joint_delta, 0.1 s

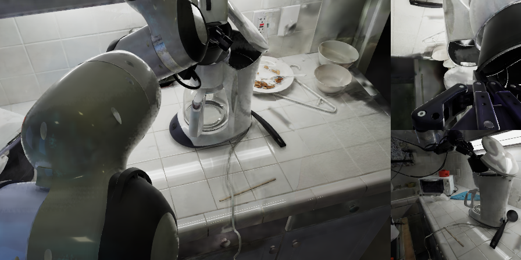R joints -56 -24 28 -128 -22 146 60, 513 -301 388, 38 -61 -69, 91 38 16, 3. Camera -209 3 908, 65 -21 -73, -31 -95 0

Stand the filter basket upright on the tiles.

R518495480505521506468497
